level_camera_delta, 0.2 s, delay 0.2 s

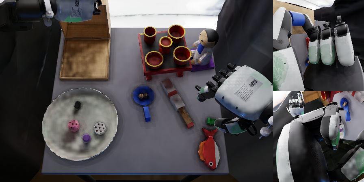R 173 573 215, -69 69 -20, 55 33 -76, 50, tips 36 108 76, 38 33 83, 11 74 12, 24 73 -4, 37 72 -19. L -148 530 523, -1 87 49, 100 1 0, 21, tips 50 -97 59, 49 -50 63, 29 -76 1, 46 -71 -7, 57 -73 -27. Camera 702, 0 91 41, 100 0 0

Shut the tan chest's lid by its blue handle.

R500500500500500500505t500499500i500500500 L498498449493500500491t500500500
